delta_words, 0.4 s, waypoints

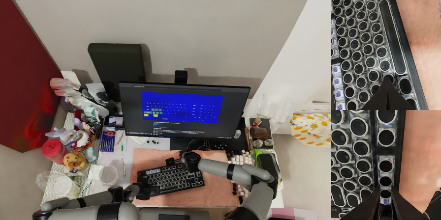R 92 1197 335, 0 100 0, -20 0 98, 14. L -81 1194 217, 59 79 19, -4 27 -96, 0. Camera 1241, -1 87 49, 100 2 0

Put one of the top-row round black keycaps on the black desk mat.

R up 14 away 1 close 6 L left 2 down 5 near 3 tipnear 1
